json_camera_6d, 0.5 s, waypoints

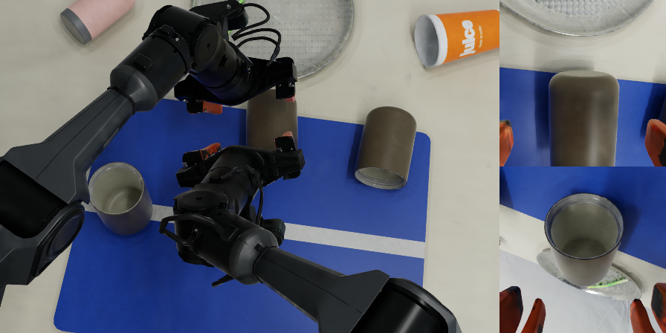R 5 -24 961, 25 -40 88, -93 14 33, 99. L 4 -96 993, 34 21 92, 94 -12 -32, 99. Camera 993, 0 -37 -93
{"right": {"position": [0.005, -0.024, 0.961], "rotation": [0.251, 0.908, 0.335, -0.934, 0.136, 0.330], "gripper": 0.099}, "left": {"position": [0.004, -0.096, 0.993], "rotation": [-0.045, -0.970, 0.240, 0.940, -0.123, -0.318], "gripper": 0.099}}

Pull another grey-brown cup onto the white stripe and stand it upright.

{"right": {"position": [0.033, -0.035, 1.040], "rotation": [0.249, 0.909, 0.335, -0.934, 0.134, 0.331], "gripper": 0.099}, "left": {"position": [0.033, -0.074, 1.058], "rotation": [-0.047, -0.971, 0.236, 0.939, -0.123, -0.321], "gripper": 0.099}}
